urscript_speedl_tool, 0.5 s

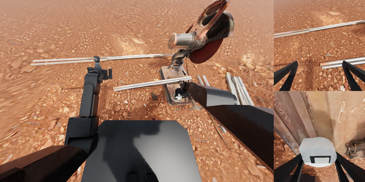R 421 698 331, -3 99 -14, 98 0 -20, 63. L -243 409 401, -8 51 86, 99 13 1, 100. Base. Camera 809, 0 87 49, 100 0 0

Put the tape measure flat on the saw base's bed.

speedl(in_tool([0.001, 0.000, 0.000, 0.00, 0.00, -0.01]), a=5) # right
rq_move(51) # right
speedl(in_tool([0.000, 0.000, 0.000, 0.00, 0.00, 0.00]), a=5) # left
rq_move(2) # left
set_base([0.000, 0.000, 0.000])
